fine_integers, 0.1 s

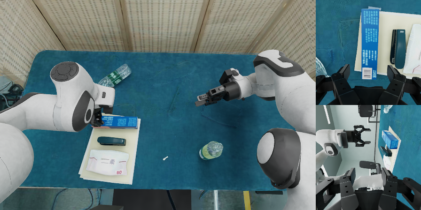R 543 -165 172, -36 93 -5, 1 -4 -100, 50. L 472 234 148, 0 -1 -100, -100 -3 0, 71. Camera 240 -7 878, 36 2 -93, 6 -100 0
54300,-16549,17173,-15982,-2927,2864,5007,47181,23351,14783,22440,-21815,94,7051

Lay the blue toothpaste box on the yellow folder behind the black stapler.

done
